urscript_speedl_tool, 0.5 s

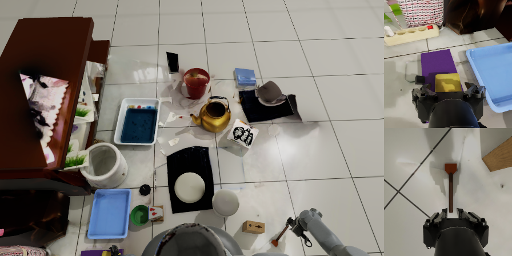R 570 1496 149, 0 100 0, -71 0 71, 24. L -471 1471 -12, -61 79 9, 15 0 99, 92. Camera 1542, 0 88 48, 100 0 0

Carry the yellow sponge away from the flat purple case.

speedl(in_tool([0.000, 0.000, 0.000, 0.00, 0.00, 0.00]), a=5) # right
rq_move(191) # right
speedl(in_tool([-0.001, 0.001, 0.008, 0.00, -0.01, -0.02]), a=5) # left
rq_move(135) # left
